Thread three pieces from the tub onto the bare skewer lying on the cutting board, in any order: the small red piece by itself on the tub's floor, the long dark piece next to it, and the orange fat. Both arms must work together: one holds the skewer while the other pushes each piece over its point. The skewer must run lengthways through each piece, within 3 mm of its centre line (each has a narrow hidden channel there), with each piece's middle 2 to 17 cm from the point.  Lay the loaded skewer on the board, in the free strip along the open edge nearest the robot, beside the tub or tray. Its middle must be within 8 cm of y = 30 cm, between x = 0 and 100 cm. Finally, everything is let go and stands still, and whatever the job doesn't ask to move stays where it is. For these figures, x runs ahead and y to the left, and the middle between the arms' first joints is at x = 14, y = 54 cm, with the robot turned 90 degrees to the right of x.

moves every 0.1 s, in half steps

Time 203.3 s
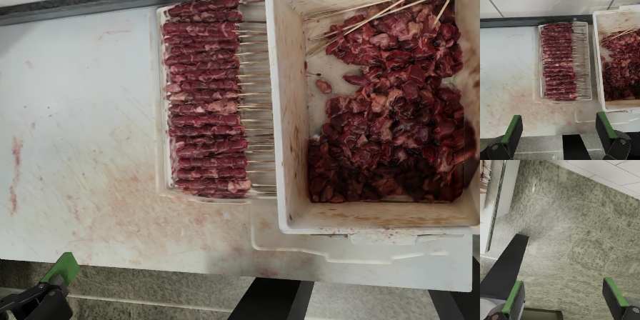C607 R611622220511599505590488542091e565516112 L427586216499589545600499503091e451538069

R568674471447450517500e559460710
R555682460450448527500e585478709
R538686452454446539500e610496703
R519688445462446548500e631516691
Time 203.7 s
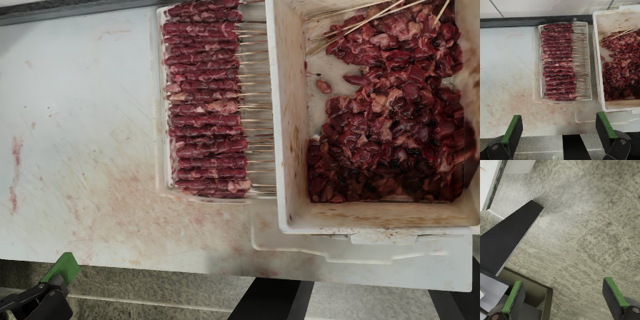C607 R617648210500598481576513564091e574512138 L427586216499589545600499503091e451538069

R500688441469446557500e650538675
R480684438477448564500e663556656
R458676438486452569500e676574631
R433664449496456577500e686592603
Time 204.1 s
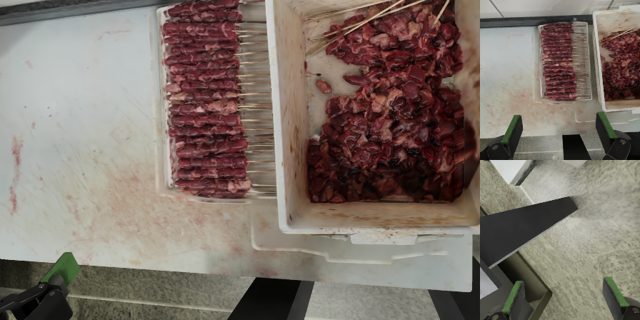C607 R613674197478591464548542577091e595518159 L427586216499589545600499503091e451538069

R412650460508460579500e689606576
R397632472516464580500e686618549
R386616485524470581500e678626525
R379596499533476580500e668634505
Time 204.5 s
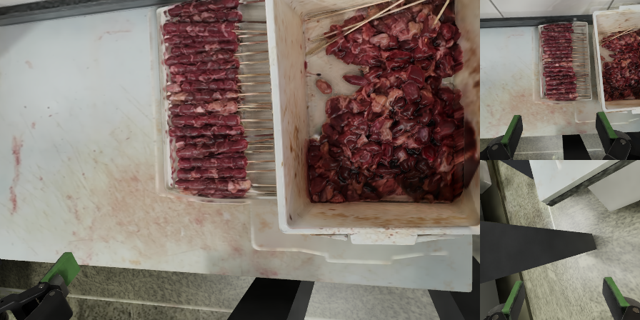C607 R597693189452579461514551585091e619532166 L427586216499589545600499503091e451538069

R378580516539480575500e656636486
R379562531545486571500e640636471
R383544543547492565500e623634459
R392530553549496560500e607628451
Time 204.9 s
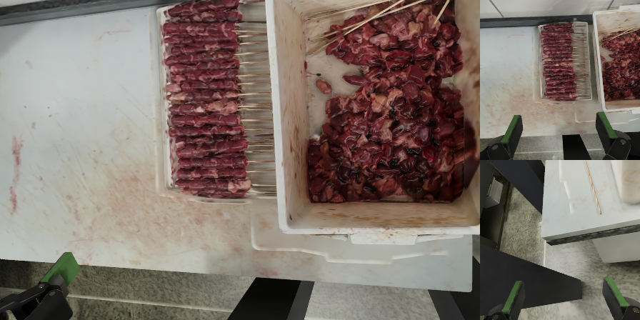C607 R581701189433566467492538592091e636548165 L427586216499589545600499503091e451538069

R403518559549500554500e591620447
R416508562545502546500e575610446
R430500560542504538500e561596447
R444496555537506532500e547582453
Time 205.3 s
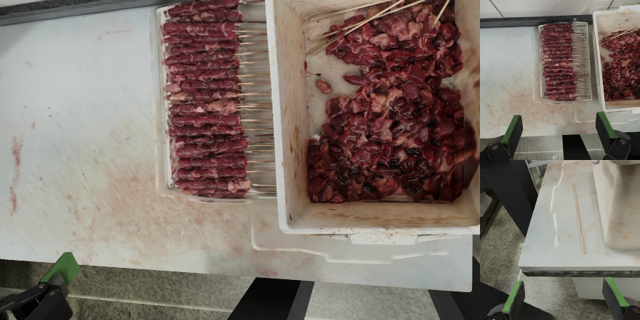C607 R567702196417553480485513598091e647564158 L427586216499589545600499503091e451538069

R460494547530506523500e535564462
R475494536522504516500e523546470
R488496528516504510500e514528479
R495498520511502506500
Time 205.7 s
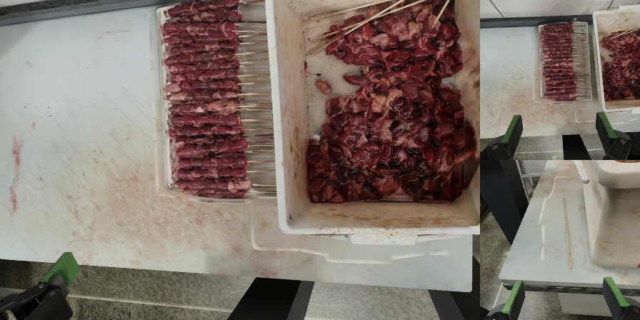C607 R562702200413548486486503599091e651570155 L427586216499589545600499503091e451538069

R502498513508502503500
R502498511506502502500
R503496510506502502500
R503496510506502502500
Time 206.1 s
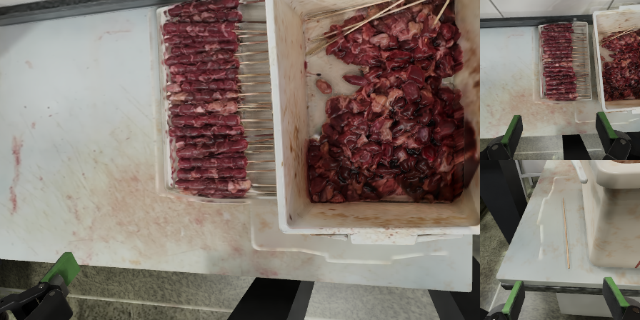C607 R562702200413547486485502599091e651571154 L427586216499589545600499503091e451538069

R502496507
R501498504
hold
hold
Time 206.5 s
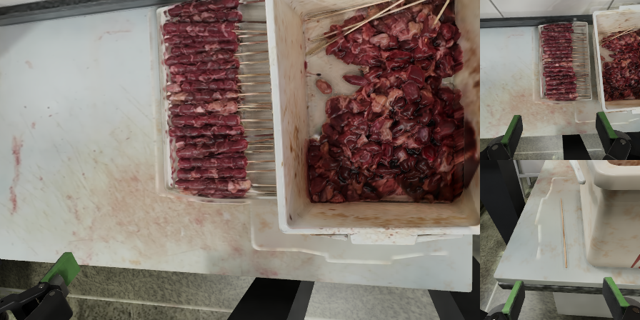C607 R563702201413547488486500599091e651571153 L427586216499589545600499503091e451538069

hold
hold
hold
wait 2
R494504500500500500460
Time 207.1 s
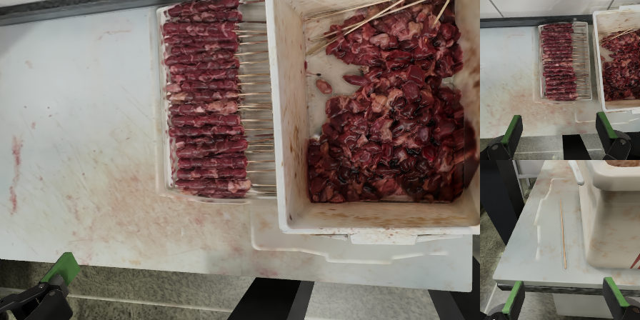C607 R562702201412547488487500599090e652572153 L427586216499589545600499503091e451538069

R487508500500500500460
R473516499500498500460
R461522497500498500460
R447532494500498500460
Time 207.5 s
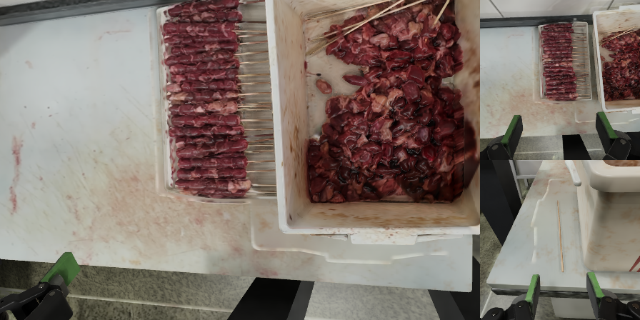C607 R559703202412546490488499599054e652574154 L427586216499589545600499503091e451538069

R438540489499496497460
R437542486499496497467
R442542484497496497477
R460532486497496497486
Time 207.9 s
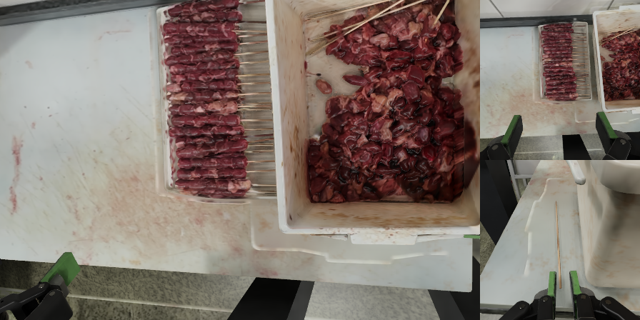C607 R550707202412546490488498599018e652580159 L427586216499589545600499503091e451538069

R471528487
R477526488
R485522488
R487524489
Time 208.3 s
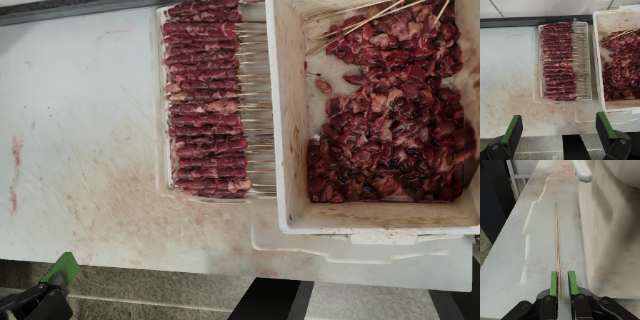C607 R547709202412546490488498599016e652583161 L427586216499589545600499503091e451538069

R489526490
R491526488
R495528490
R497528490
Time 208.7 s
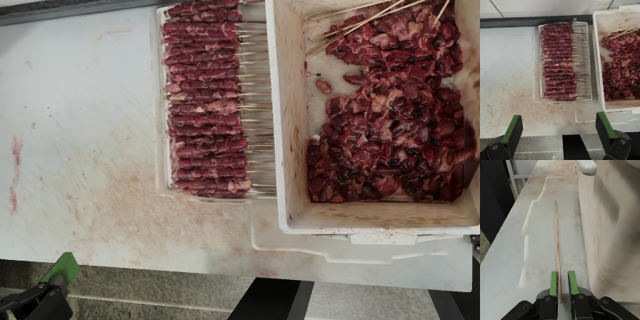C607 R545711201412546490488499599016e652585162 L427586216499589545600499503091e451538069

R499528491
R501528492
R501526490
R501524490
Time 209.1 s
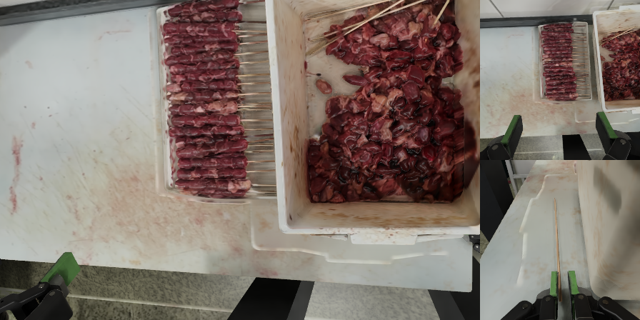C607 R545712202412546490488499599016e652587163 L427586216499589545600499503091e451538069

R501522490
R501520490
R501518490499494497500
R502518488499494497500
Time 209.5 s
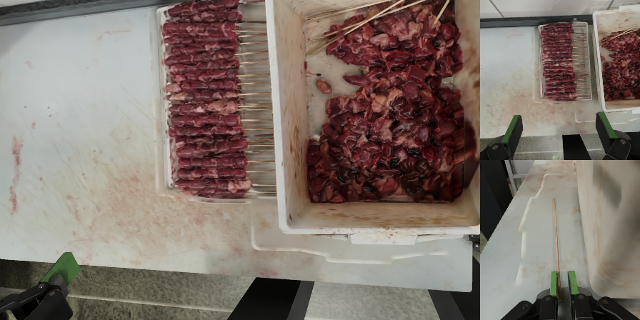C607 R545713202412546490489499599016e651588163 L427586216499589545600499503091e451538069

R502516488499494497500
R500514489
R500508494501496498484
R499504496500496500484
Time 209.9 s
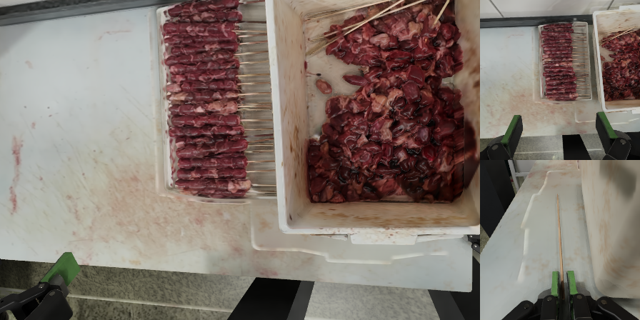C607 R545715201412547488487500599009e651588164 L427586216499589545600499503091e451538069

R503502497500498500487
R503502497
R503502499
R503502499
R503502499
R503502499
R503502499
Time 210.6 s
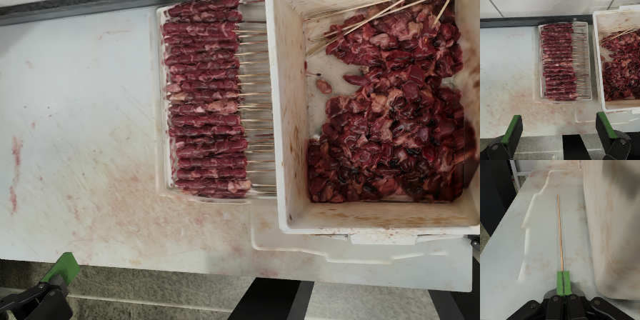C607 R545715200412547488486499599003e651588165 L427586216499589545600499503091e451538069

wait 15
R503498499
R503494499
R504492495
R503490491
R504490478
R503490467500498500498
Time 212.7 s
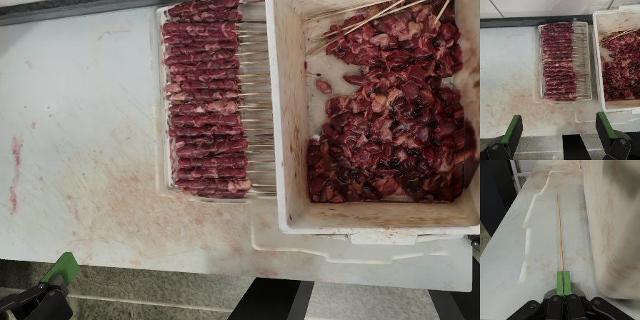C607 R545715200412546487486500599003e651588164 L427586216499589545600499503091e451538069

R505490451
R504490440501496498498
R500500500500500500498
R500500500
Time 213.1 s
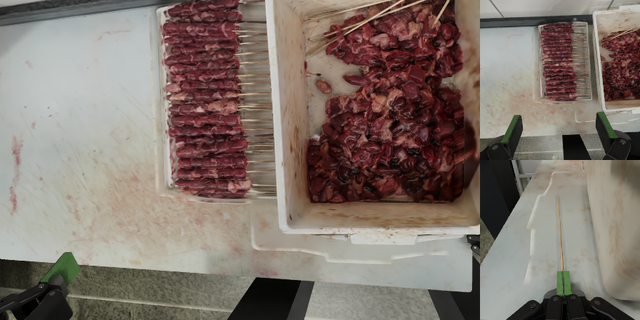C607 R545715198412546487485500599003e651588163 L427586216499589545600499503091e451538069

R500500513
R500500513
R500496513
R500490513
R500486513
R500480511
R501478509
R501474504
R501474498
R500472494
R501472492
R500472487
R500472481
R502472484
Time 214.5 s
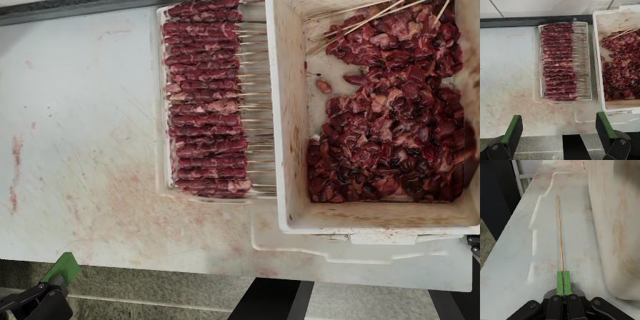C607 R545715197412545486485501599003e652588163 L427586216499589545600499503091e451538069

R500472487
R500472494
R499472496
R499472496
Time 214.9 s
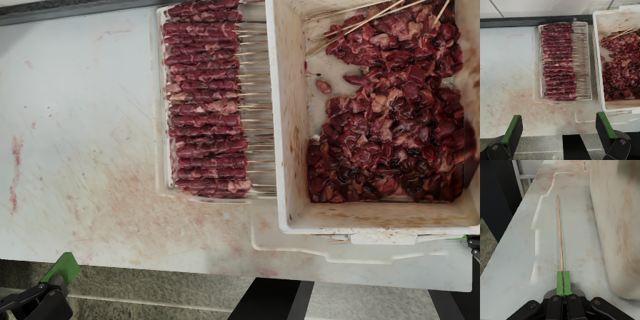C607 R545715196412545486485501599003e652588162 L427586216499589545600499503091e451538069

R499472496
R501474498
R499480502
R501488504
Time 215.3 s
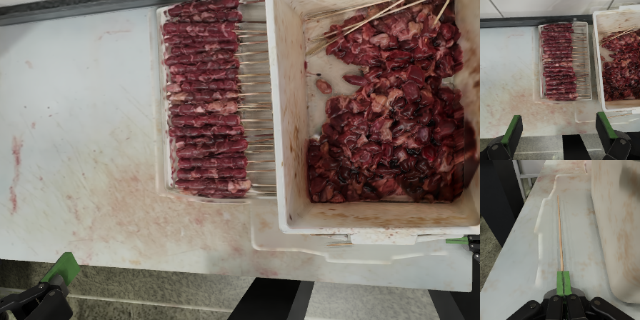C607 R545712195412546487485500599003e652585161 L427586216499589545600499503091e451538069

R499494504
R499500504
R496502505
R498504506
R498504506
R497504503
R499504504
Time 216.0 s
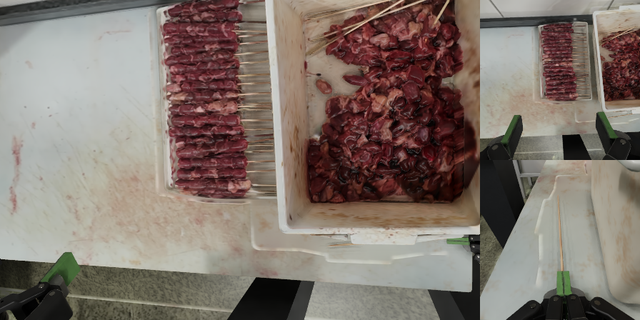C607 R546711195413547487485500599003e652584161 L427586216499589545600499503091e451538069

R499504504
R499504504
R499504504
R497504503
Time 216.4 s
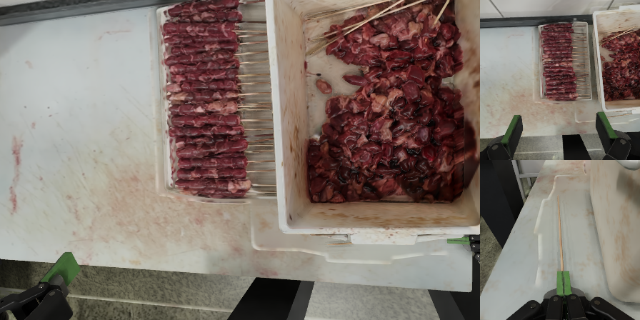C607 R546711196412547487486500599003e652584161 L427586216499589545600499503091e451538069

R497504503
R496502501
hold
hold
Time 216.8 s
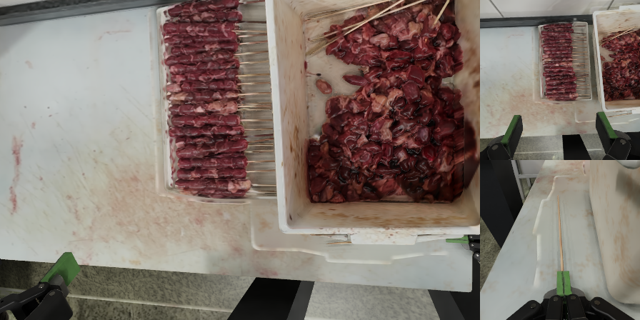C607 R545711196412546487486500599003e652585161 L427586216499589545600499503091e451538069

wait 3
R502500494
R502500488
R502500477500496500498
R503500467
R503500456
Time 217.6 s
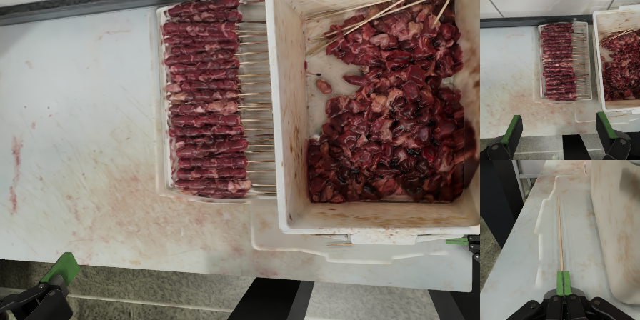C607 R545712195412546487485500599003e652585161 L427586216499589545600499503091e451538069

R503498450498494499498
R502496446498494499498
R505494444501494498498
R507494445501494498498
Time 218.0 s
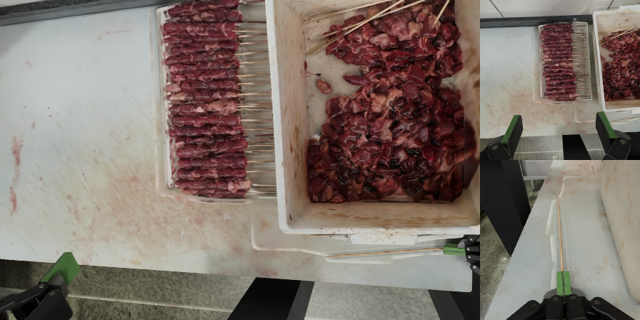C607 R544712189412544486484500599003e652585160 L427586216499589545600499503091e451538069

R510494448501494496498
R512492460501494496498
R513494464502494494498
R514496467502494494498
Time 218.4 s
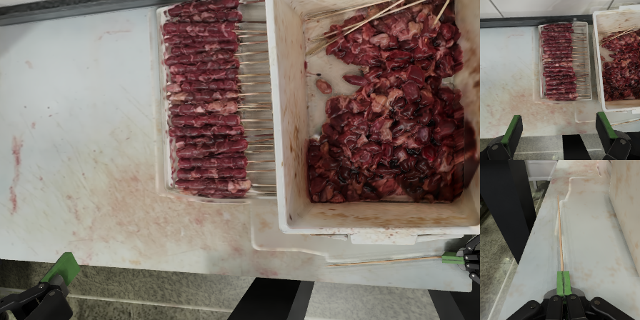C607 R544713185412544485483500599003e652585160 L427586216499589545600499503091e451538069

R513496471502496494498
R512500472501496496498
R511502476501496496498
R509504480501496496498
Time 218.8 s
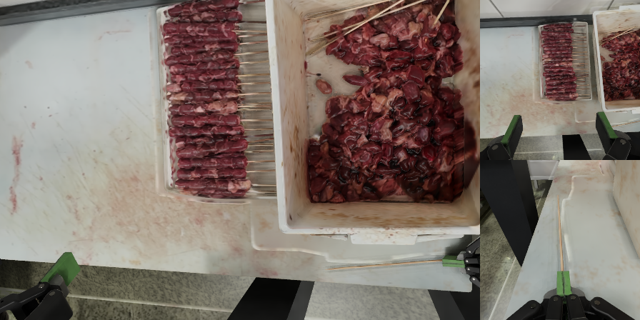C607 R545713184412544484483501599003e652585160 L427586216499589545600499503091e451538069

R509504482501496496498
R509506486501496496498
R508506488501496496498
R508508490503496497498
R508508490503496497498
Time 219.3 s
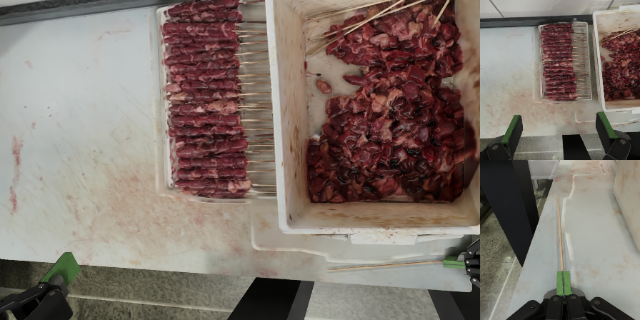C607 R545714183412545484483501598003e652585159 L427586216499589545600499503091e451538069

R506508489501496496498
R506508489
R504506489
R504506489
R504506489501496496528
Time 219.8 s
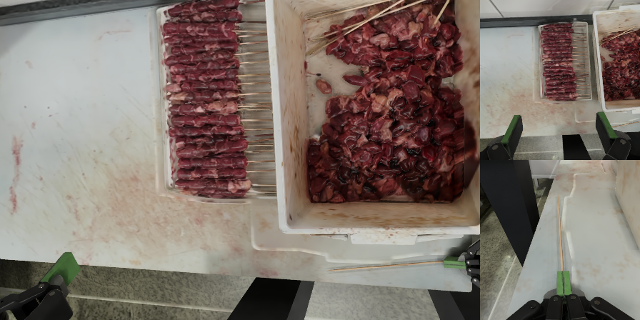C607 R546714183412545484482500598003e653586159 L427586216499589545600499503091e451538069

R503504491501496498528
R500502494499498497526
R499500497499500497516
R501500498498500499507e503504492
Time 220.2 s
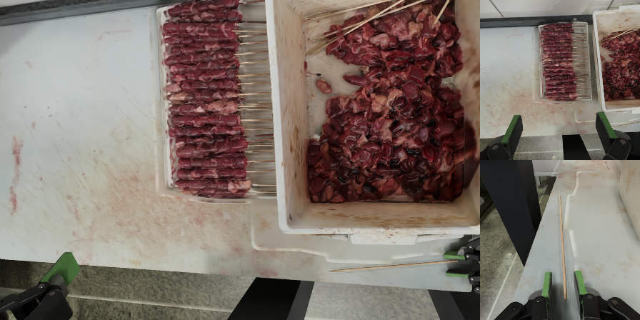C607 R546715182413546483480499598030e653586159 L427586216499589545600499503091e451538069

hold
hold
hold
hold
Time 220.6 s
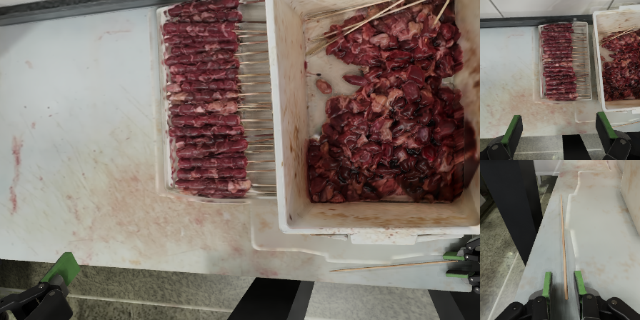C607 R546715182413546482480500598030e653586159 L427586216499589545600499503091e451538069

hold
hold
hold
hold
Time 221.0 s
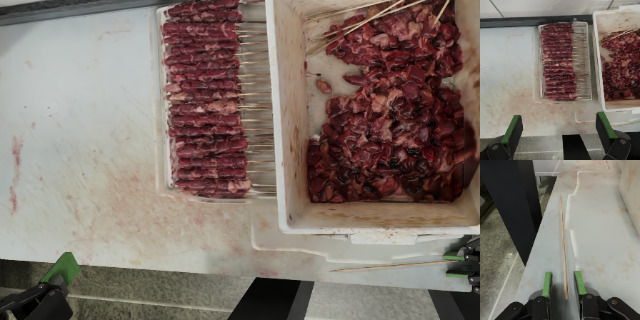C607 R546715182413546483481500598030e653586159 L427586216499589545600499503091e451538069

hold
hold
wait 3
R509488503 L509516503496496499500
R518474504 L520530505492490497500
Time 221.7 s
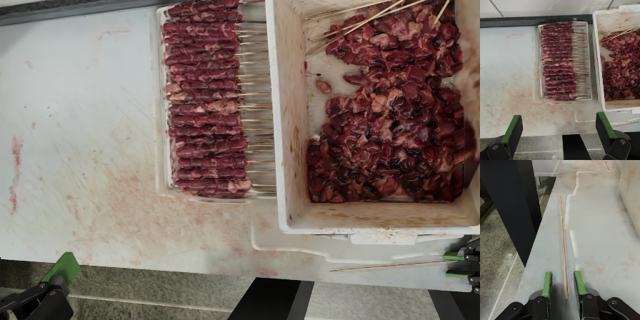C607 R546715182413546483481500598030e653586158 L427587216499590545600499504091e451538070

R527458508 L535554510489482494500
R535444508 L548570515486476493500
R538436507501500498500 L551576518484476492500
R535430510500500494500 L552580521484474490500
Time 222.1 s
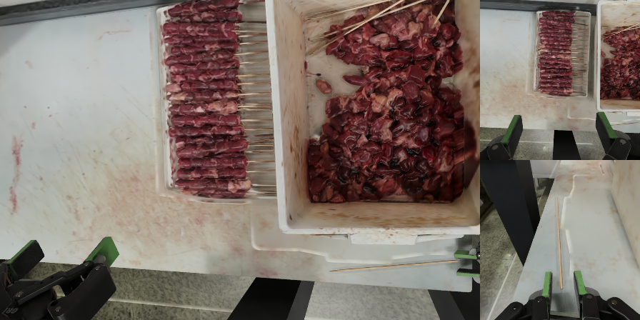C607 R551711184412545485482499598030e653581154 L433596217498593538599497513091e452534074

R528428512498502493500 L553582523483472490500
R524426515499502491500 L555584524483470490500
R516438508498502493500 L542562519486478491500
R517434519497504490500 L544562520486478491460
